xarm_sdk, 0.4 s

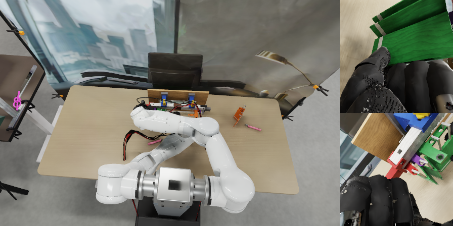R 476 152 223, 51 -67 -54, -50 -74 44, 92, tips -72 -87 202, -63 -212 199, -21 -125 110, -6 -125 109, 8 -117 98. L 489 69 85, -1 78 -62, 100 2 0, 3, tips -3 140 198, 2 145 189, -19 123 108, -9 124 93, 8 116 92. Camera -135 20 1262, 50 2 -86, 7 -100 2
right.set_servo_cartesian([475.8, 151.9, 223.2, 140.8, -45.5, -4.0])
right.set_gripper_position(816)
right.move_thumb(-72.2, -86.9, 202.0)
right.move_index(-63.4, -212.1, 198.8)
right.move_middle(-20.9, -124.8, 110.4)
right.move_ring(-5.8, -125.0, 109.4)
right.move_little(8.2, -117.3, 98.3)
left.set_servo_cartesian([489.3, 69.0, 85.4, 179.6, -51.7, 91.2])
left.set_gripper_position(26)
left.move_thumb(-2.9, 139.6, 198.4)
left.move_index(1.9, 145.0, 188.7)
left.move_middle(-19.2, 123.0, 108.1)
left.move_ring(-9.0, 124.0, 93.5)
left.move_little(7.6, 115.6, 92.4)

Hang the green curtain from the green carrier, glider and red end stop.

right.set_servo_cartesian([475.6, 151.9, 223.0, 140.9, -45.4, -4.0])
right.set_gripper_position(833)
right.move_thumb(-71.8, -87.2, 202.2)
right.move_index(-62.9, -211.8, 199.0)
right.move_ring(-5.8, -125.0, 109.3)
right.move_little(8.1, -117.4, 98.1)
left.set_servo_cartesian([494.3, 69.4, 82.9, 179.4, -51.5, 91.5])
left.set_gripper_position(0)
left.move_thumb(-3.0, 139.6, 198.4)
left.move_index(1.9, 145.2, 188.8)
left.move_little(7.5, 115.7, 92.4)
